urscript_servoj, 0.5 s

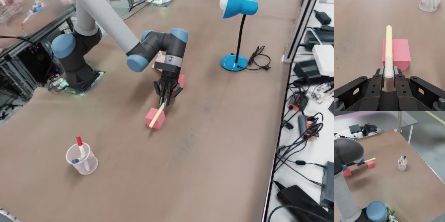R joints -182 -62 115 -144 -135 88, 538 -56 75, 0 -70 -71, -100 0 0, 14. Camera 882 -603 762, -34 56 -76, 90 42 -11
servoj([-3.1708, -1.0844, 2.0092, -2.5201, -2.3524, 1.5344])
rq_move(212)

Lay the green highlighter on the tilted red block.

servoj([-3.1561, -1.1306, 1.9949, -2.4418, -2.3521, 1.5724])
rq_move(158)
